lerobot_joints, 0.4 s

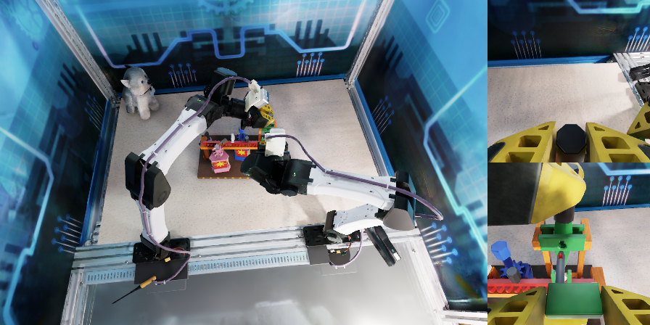R joints 66 73 62 -43 63 49, 249 -103 268, 92 -9 -37, -9 -100 2, 35. L joints -37 110 107 -32 53 28, 318 -105 315, -10 -93 -36, -100 10 2, 17. Camera -185 9 982, 46 -2 -89, -9 -100 -2
{"right_j1.pos": 66.5, "right_j2.pos": 72.6, "right_j3.pos": 62.1, "right_j4.pos": -43.1, "right_j5.pos": 62.5, "right_j6.pos": 49.2, "right_grip.pos": 38, "left_j1.pos": -37.1, "left_j2.pos": 110.0, "left_j3.pos": 107.0, "left_j4.pos": -32.2, "left_j5.pos": 53.0, "left_j6.pos": 28.1, "left_grip.pos": 18}

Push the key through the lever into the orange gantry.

{"right_j1.pos": 65.1, "right_j2.pos": 72.5, "right_j3.pos": 61.1, "right_j4.pos": -40.1, "right_j5.pos": 61.9, "right_j6.pos": 47.0, "right_grip.pos": 0, "left_j1.pos": -36.8, "left_j2.pos": 109.9, "left_j3.pos": 106.6, "left_j4.pos": -31.9, "left_j5.pos": 53.1, "left_j6.pos": 28.2, "left_grip.pos": 16}
